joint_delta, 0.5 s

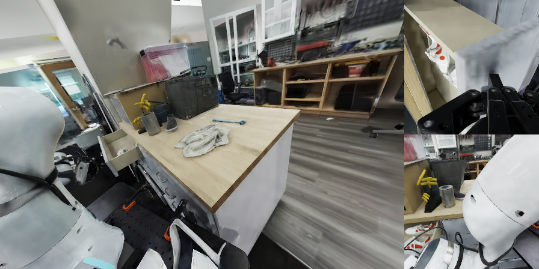R joints 100 75 -27 -78 -56 144 59, 685 -276 -81, 13 -82 -55, 21 57 -80, 0. Camera -361 -53 379, 52 -72 -47, -85 -47 -22

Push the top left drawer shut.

R462532446501450564522500
